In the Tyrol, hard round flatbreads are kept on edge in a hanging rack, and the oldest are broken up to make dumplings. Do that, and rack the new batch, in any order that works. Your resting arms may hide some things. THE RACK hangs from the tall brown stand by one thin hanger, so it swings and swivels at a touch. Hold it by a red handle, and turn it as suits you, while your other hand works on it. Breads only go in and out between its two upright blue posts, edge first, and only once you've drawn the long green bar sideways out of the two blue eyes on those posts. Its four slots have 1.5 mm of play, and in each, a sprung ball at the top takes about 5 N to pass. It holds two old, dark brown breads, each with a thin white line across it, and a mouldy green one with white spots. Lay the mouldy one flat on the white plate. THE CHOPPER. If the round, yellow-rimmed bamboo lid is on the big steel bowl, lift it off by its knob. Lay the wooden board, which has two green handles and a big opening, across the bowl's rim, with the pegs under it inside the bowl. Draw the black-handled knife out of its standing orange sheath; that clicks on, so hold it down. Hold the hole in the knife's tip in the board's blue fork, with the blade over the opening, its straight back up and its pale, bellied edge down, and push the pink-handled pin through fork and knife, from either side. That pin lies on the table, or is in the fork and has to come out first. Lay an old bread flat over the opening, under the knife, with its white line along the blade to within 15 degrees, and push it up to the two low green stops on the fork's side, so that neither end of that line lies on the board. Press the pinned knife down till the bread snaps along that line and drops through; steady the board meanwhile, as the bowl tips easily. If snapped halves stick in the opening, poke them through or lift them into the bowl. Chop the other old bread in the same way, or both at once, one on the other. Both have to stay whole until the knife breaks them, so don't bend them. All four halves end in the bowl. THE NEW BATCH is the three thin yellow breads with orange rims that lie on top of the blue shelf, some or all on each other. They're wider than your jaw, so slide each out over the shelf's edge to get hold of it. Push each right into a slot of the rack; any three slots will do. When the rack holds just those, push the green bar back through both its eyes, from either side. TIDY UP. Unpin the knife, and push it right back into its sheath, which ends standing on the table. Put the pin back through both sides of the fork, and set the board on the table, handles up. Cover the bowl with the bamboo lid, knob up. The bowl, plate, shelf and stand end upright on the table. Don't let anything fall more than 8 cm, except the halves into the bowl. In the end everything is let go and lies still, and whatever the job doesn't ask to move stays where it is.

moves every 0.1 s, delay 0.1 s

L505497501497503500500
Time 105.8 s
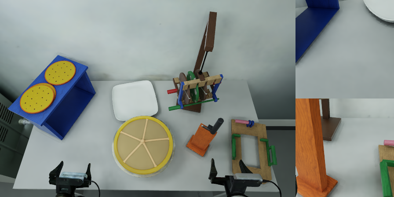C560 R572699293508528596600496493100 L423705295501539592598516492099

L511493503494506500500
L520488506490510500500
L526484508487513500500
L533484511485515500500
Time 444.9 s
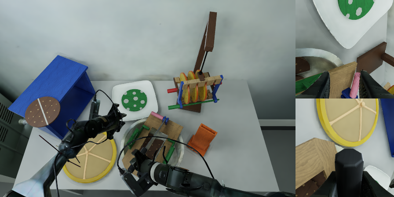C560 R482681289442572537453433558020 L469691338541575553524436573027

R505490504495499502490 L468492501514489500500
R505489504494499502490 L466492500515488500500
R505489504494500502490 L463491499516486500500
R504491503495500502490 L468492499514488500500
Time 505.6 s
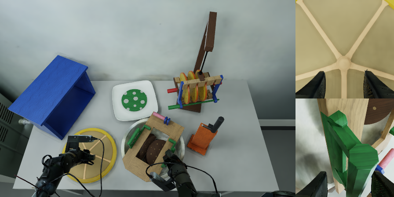C560 R518705303483557580438430536041 L425717309503591542600500493035

R494497500
R494497500
R495498500
R497499500
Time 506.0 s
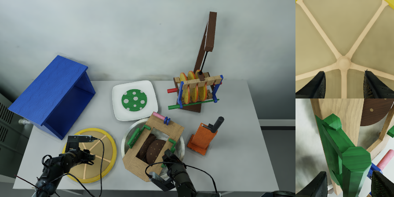C560 R517704303481557580439430536041 L425717309503591542600500493035

hold
hold
hold
hold
R501500500500500499460
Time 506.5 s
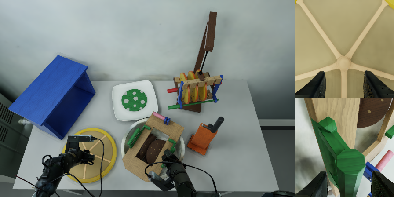C560 R516704303481557580439429536041 L425717309503591542600500493035

R501500500500500499460
R500500500500500499473
R501500500500500499486
R501500500500500499486
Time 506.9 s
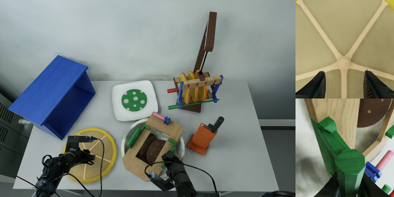C560 R516704303481557580440429537015 L425717309503591542600500493035

R501500500500500499486
R496500501
R492500502
R488500503
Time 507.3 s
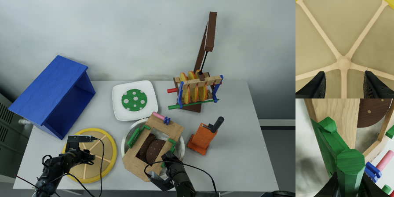C560 R515704303482558579440430537015 L425717309503591542600500493035

R487500503
R487500503
R487499503
R491499502
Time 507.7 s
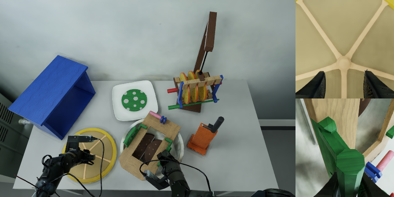C560 R511704304482558580440430538015 L425717309503591542600500493035

R491500502
R491500502
R490499502
R490500502
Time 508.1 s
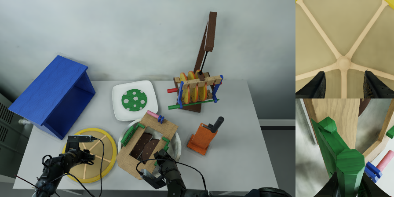C560 R509704305482558580440430538015 L425717309503591542600500493035

R491500502
R490499502
R493500501
R496500500
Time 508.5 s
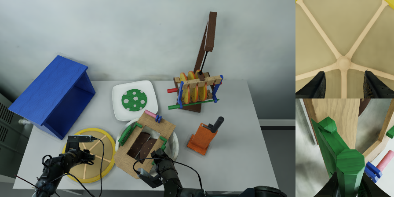C560 R506704306482558580440430538015 L425717309503591542600500493035

R498500500
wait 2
R496500500
R493500501
R493500501
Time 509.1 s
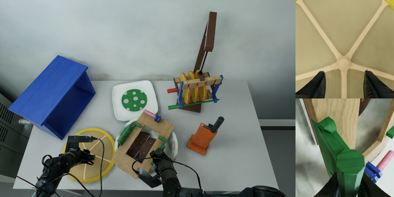C560 R505704306482558580440430538015 L425717309503591542600500493035

R493500502
R493500502
R494500502
R496500501
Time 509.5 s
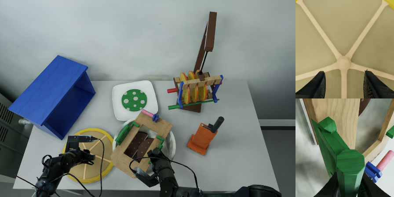C560 R503704307482558580439430537015 L425717309503591542600500493035

hold
hold
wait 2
R500490500501500501490
R501480500501500503490
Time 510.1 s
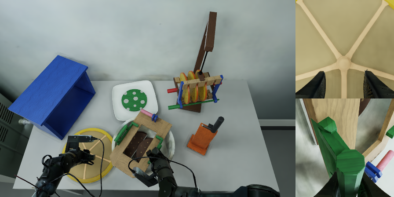C560 R502704307482558580439430537015 L425717309503591542600500493035

R504469499502499504490
R505458499503500506490
R511442499504500508490
R517430499505500509490
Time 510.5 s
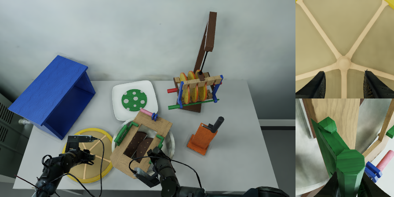C560 R504696306479558579438430535015 L425717309503591542600500493035

R526425500506500509490
R531425500506500508490
R535428501505500508490
R538430502504501508490
